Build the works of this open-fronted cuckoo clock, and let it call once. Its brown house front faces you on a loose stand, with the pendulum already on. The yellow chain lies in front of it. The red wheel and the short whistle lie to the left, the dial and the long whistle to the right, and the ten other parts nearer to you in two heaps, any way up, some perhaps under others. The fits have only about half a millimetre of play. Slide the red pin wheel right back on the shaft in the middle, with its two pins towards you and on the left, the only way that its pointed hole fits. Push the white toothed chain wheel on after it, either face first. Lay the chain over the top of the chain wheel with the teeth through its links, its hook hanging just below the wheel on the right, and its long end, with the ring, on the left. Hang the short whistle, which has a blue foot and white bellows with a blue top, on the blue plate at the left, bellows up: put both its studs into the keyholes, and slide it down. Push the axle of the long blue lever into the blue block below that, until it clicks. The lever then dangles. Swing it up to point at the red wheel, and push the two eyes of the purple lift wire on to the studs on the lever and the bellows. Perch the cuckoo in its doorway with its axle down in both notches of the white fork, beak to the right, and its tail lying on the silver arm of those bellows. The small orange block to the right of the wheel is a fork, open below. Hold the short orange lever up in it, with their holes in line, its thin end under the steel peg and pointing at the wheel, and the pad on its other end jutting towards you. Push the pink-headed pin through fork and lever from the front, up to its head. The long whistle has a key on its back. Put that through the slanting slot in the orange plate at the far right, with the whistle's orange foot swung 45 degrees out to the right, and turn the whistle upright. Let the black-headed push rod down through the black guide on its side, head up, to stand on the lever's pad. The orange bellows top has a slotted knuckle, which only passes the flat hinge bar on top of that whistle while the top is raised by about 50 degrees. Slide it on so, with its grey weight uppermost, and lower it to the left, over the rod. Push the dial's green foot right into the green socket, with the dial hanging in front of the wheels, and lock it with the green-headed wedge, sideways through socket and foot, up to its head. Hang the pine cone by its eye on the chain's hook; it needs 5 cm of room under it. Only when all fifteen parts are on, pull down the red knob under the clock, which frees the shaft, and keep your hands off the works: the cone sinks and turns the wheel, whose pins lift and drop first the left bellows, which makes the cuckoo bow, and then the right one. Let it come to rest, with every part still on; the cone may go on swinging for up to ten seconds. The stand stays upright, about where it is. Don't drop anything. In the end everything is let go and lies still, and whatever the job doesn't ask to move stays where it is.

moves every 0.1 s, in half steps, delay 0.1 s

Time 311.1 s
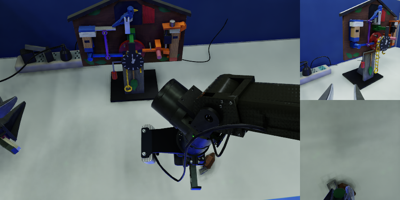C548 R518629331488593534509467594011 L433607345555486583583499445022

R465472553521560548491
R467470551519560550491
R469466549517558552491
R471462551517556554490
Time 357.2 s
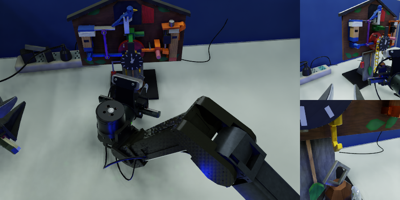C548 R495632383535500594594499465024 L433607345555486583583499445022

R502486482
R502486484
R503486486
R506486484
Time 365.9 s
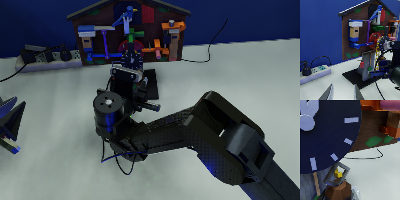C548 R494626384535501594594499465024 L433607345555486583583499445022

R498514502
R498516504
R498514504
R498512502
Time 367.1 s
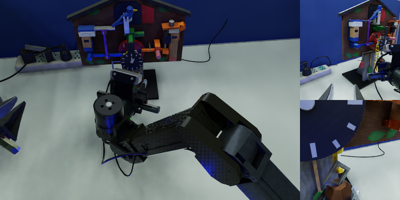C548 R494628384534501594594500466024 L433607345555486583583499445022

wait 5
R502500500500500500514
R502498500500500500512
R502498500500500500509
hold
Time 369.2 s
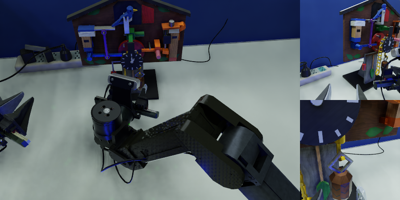C548 R493627377532502595595499468035 L438609352552485584585497448027

R513478471502496502500 L525516547498488498500
R523472470502492500500 L537524550496486498500
R525462470504488502500 L545528555496486500500
R516472480504490502500 L528520539496488500500
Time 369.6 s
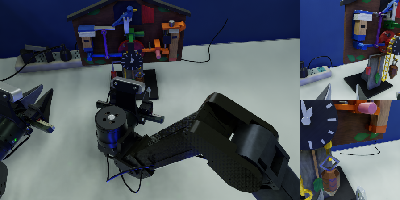C548 R497623372528501596596501472035 L445613362545487588588494454027

R523470490502488500500 L531522533496488502500
R537466496502484498500 L545526537496488504500
R545454496504480500500 L554534540494488503500
R534466501504486502500 L535526528496490504500
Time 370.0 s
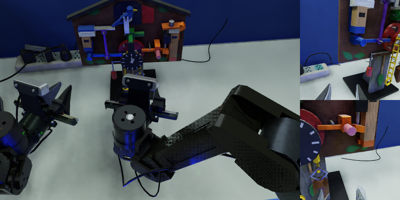C548 R504616369519500598598502481035 L454617368540490591591494459027

R533470513504484502500 L538526522496490504500
R542470522504480500500 L550530523495488506500
R551462529506478503500 L562536524493488507500
R534474520506484503500 L539526516493492505500
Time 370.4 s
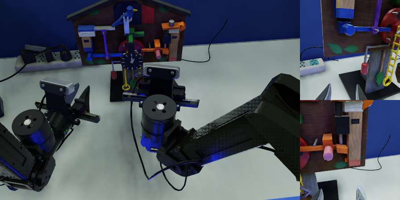C548 R513609373508498600600503492035 L464623373535494594594495465027

R531478515506482503500 L525520515495492506500
R541476516506476501500 L528518517497492506500
R558464524508474503500 L538522518495494506500
R541472516506482503500 L531516511
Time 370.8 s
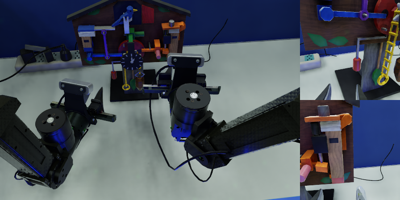C548 R523604377496495600600505504035 L471627376531498595595497469027

R536478502504478502500 L517510514
R547480493504474500500 L510506517500496502500
R563474494506472501500 L514506518
R537486496504480500500 L511504511
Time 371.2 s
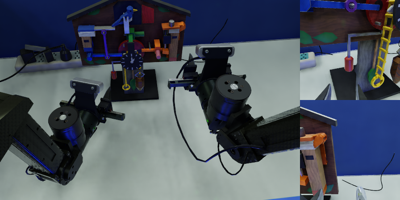C548 R535599377483492598598506518035 L473629379529499596596497471027

R528490481502478500500 L505504509
R538490466502472500500 L503500508
R554486463504472500500 L503500508
R545494454502470498500 L504500504
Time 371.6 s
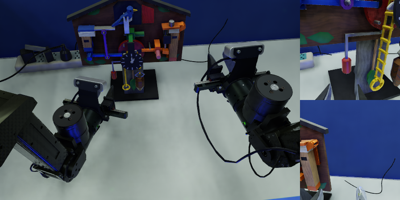C548 R544596372469490594594506532035 L474629380529499596596498471027

R536500443502468496500
R534504439502468496500
R518504464500480498500
R511512469502476498500
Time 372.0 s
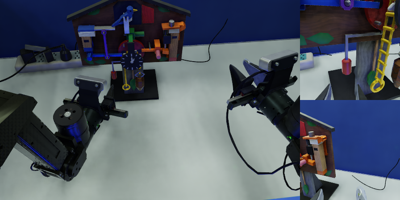C548 R552596363453489588588505547035 L474629380529499596596498471027

R515524467500472496500
R515526469500474496500
R508524485502478496500
R506526499502482496500
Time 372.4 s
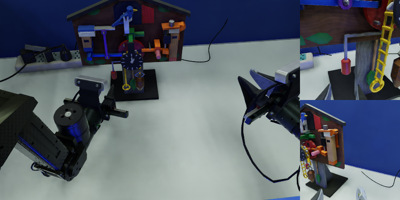C548 R556600358440490579580503561035 L474629380529499596596498471027

R506524503502484498500
R506516503502486498500
R504510502502490498500
R502512504502494498500
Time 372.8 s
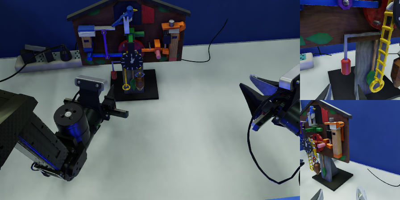C548 R557603358433490574574502567035 L474629380529499596596498471027

R501514506500494498500
R505516509500494498500
R505514509
R501510506
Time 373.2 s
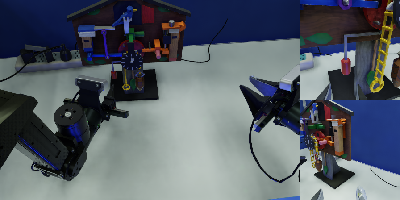C548 R558606359430490571571501570035 L474629380529499596596498471027

R500504504
R502504502
R500504502
R500506502
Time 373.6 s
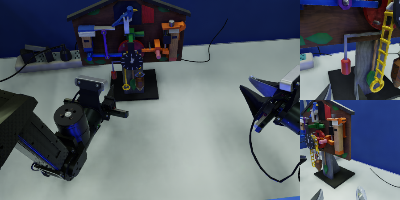C548 R558606359430490571571500570035 L474629380529499596596498471027

R500504502
hold
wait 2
L501500506
L503500510
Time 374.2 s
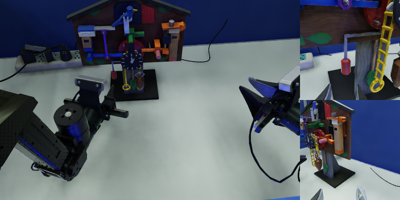C548 R557606360430490571571501570035 L475629381529499596596498471027

L506502519
L507502527
L507502531
L507502529
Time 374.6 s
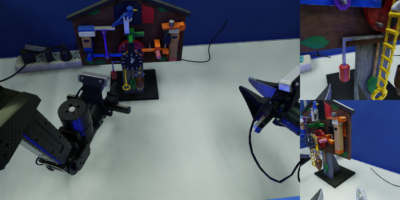C548 R557606360430490571571501570035 L476629385529499596596498471027

L506502525
L502502518
L502502516
L500502516
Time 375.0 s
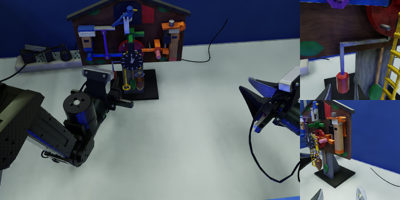C548 R557606360430490571571501570035 L477629389529499596596498471027

L501500510
L499500510
L501500510
L499500510
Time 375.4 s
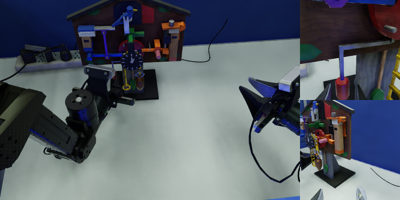C548 R557606360430490571571501570035 L478629392529499596596498471027

L499500506
L498498504
hold
hold
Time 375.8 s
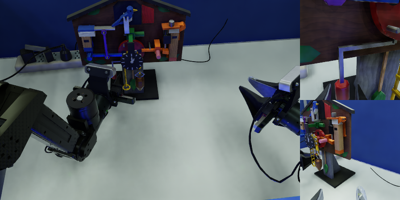C548 R557606360430490571571501570035 L478630392529500596596498471027

hold
L498498502500500502494
L500498500500500502494
L500498500500500500488
L500496500502500500488
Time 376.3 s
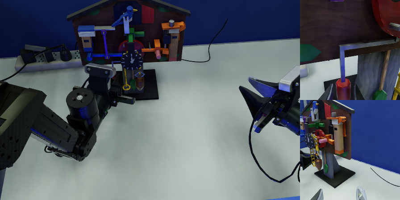C548 R557606360430490571571501570035 L478630392529500596596499471018

L500496500502500500490
L500496500502500500492
L500496500502500500495
L500496500502500500495
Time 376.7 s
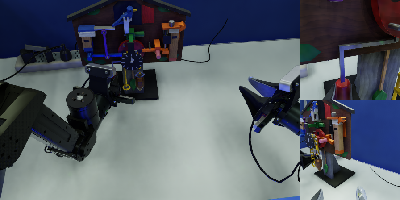C548 R557606360430490571571501570035 L478630392529500596596499471015

L500498500500500500504
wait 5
L500500500
L500504500
L500510500
L500514500
L500514500
L500520500
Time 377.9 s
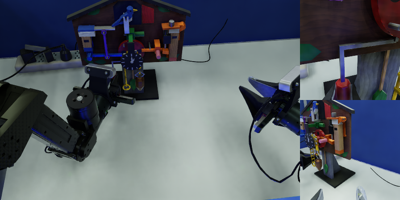C548 R557606360430490571571501570035 L478630392529499596596499471015

L500526502
L500526502
L500524500
L500522500
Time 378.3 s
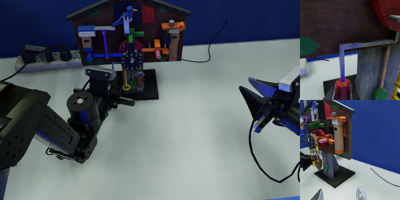C548 R557606360430490571571501570035 L478631392529498596596499471015

L500522500
L500520500
L500518502
L500518502
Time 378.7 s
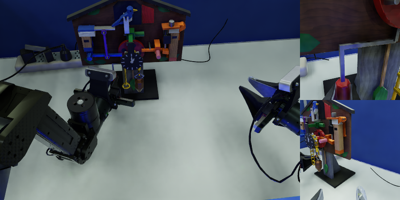C548 R557606360430490571571501570035 L478632392529498596596499471015

L500518500
L500514500
L500514500
L500512500
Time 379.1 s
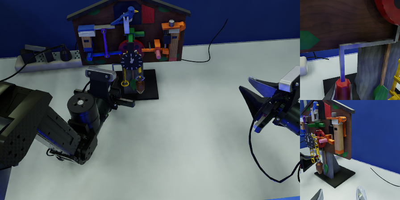C548 R557606360430490571571501570035 L478633392529498596596499471015

L500510500
L500508500
L500508500
L500504500498500500514
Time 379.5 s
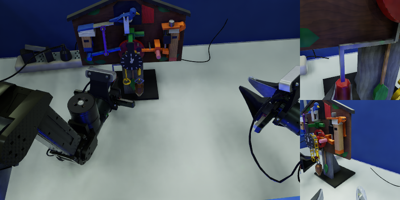C548 R557606360430490571571501570035 L478633392529499596596499471015

L500500500500500500514
L498496500502500500509
L500490498
L502488498
